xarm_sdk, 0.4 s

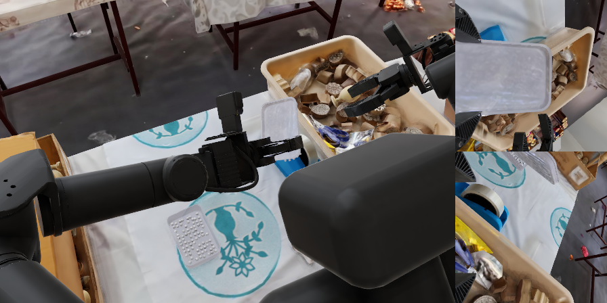R 501 -336 177, 30 69 -66, 70 -63 -33, 108. L 439 -141 184, 37 -75 -55, -49 -66 56, 90. Camera -15 168 880, 55 -21 -80, -36 -93 0
right.set_servo_cartesian([501.5, -335.9, 177.2, -153.3, -42.5, 29.5])
right.set_gripper_position(850)
left.set_servo_cartesian([438.8, -140.8, 184.2, 134.5, -37.7, -4.7])
left.set_gripper_position(705)

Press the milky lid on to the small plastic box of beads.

right.set_servo_cartesian([489.3, -275.4, 208.8, -120.8, -50.7, 8.6])
left.set_servo_cartesian([462.6, -154.2, 215.5, 116.2, -45.0, -6.7])
left.set_gripper_position(616)
